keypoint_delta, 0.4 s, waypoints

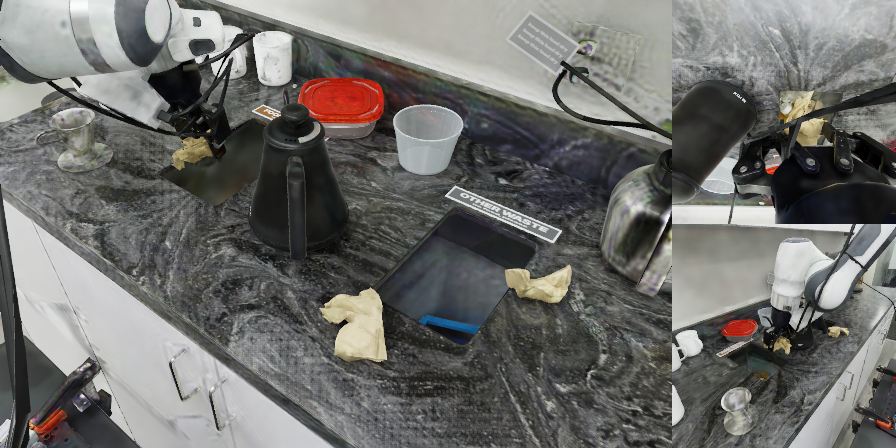R -206 477 734, 14 97 19, -81 0 58, 67. Camera 560, 0 66 75, 100 0 0

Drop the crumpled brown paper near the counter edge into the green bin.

R509543568515499484489497519
